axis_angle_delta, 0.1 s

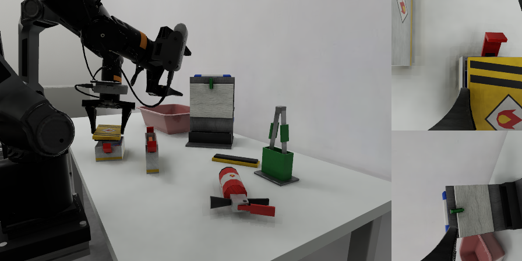R 307 -180 240, 90 29 -34, -32 -11 -94, 94. L 181 19 81, -20 -31 -93, -93 36 8, 72. Camera -6 -723 243, 53 82 -22, 84 -55 0

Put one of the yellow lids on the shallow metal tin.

right position: 0.0 0.0 0.0; rotation: -0.95 0.23 -0.23 0.1; gripper: 9.4
left position: 0.0 0.0 -1.1; rotation: -0.70 0.32 0.63 0.7; gripper: 3.0
